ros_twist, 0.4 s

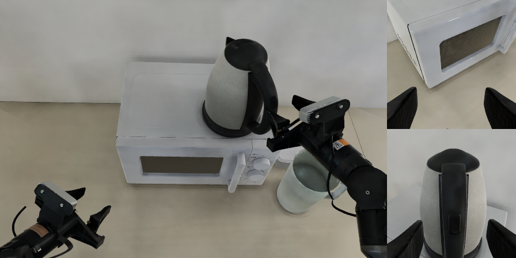R 381 -211 466, 87 41 -26, 43 -90 0, 61. L 249 181 296, 70 -46 -55, -56 -83 -2, 65. Camera -2 -1 981, 54 -5 -84, -2 -100 4

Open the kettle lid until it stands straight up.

right_twist: {linear: {x: -0.024, y: -0.013, z: 0.012}, angular: {x: 0.00, y: 0.00, z: 0.00}}
right_gripper: {position: 0.061}
left_twist: {linear: {x: 0.000, y: 0.000, z: 0.000}, angular: {x: 0.00, y: 0.00, z: 0.00}}
left_gripper: {position: 0.064}
